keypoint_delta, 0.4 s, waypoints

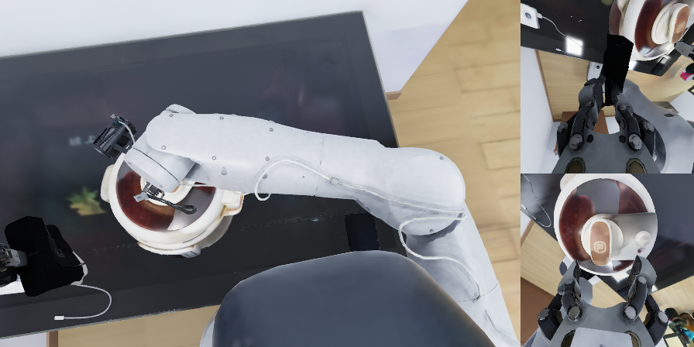R -182 685 197, -26 95 13, 54 3 84, 89. L -389 589 23, 22 97 13, 84 -26 47, 10. Camera 1027, 0 96 27, 100 0 0

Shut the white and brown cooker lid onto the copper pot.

R659470511508498474478500500 L574471590499499497516495506
